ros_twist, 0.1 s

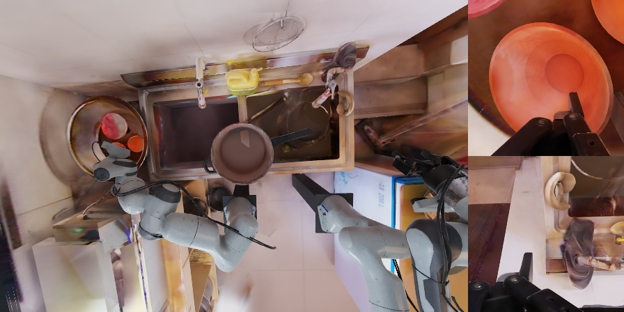R 351 -324 671, 47 1 -88, 1 100 2, 88. L 341 1016 223, 18 36 -92, -45 -80 -40, 29. Camera 436 202 1314, -12 8 -99, -5 -100 -8

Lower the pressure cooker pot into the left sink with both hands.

right_twist: {linear: {x: 0.000, y: 0.000, z: 0.000}, angular: {x: 0.00, y: 0.00, z: 0.00}}
right_gripper: {position: 0.088}
left_twist: {linear: {x: -0.002, y: -0.006, z: 0.018}, angular: {x: 0.01, y: 0.00, z: -0.02}}
left_gripper: {position: 0.029}
